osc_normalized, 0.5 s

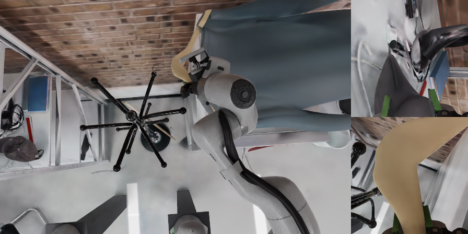R 631 -336 1568, 37 29 -88, 51 -86 -7, 27. L 436 716 1127, 87 -10 -48, 46 -15 87, 46. Camera 380 -268 2419, 15 -1 -99, -7 -100 0

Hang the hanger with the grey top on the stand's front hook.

[0.001, -0.178, 0.288, 0.020, -0.072, -0.016, 0.99, -0.203, -0.112, 0.028, -0.062, 0.130, 0.027, -0.44]
